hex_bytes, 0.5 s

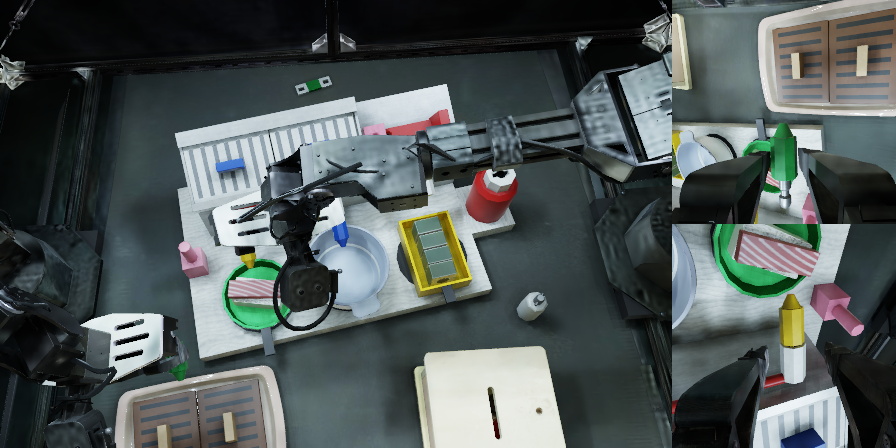R -117 657 286, -40 91 6, -87 -36 -34, 38. L -201 638 130, 39 92 2, -92 39 -10, 21. Camera 805, -2 91 42, 100 2 0

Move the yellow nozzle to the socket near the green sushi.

80D8029F58008008006328037F78037FA7EF7F0FFF
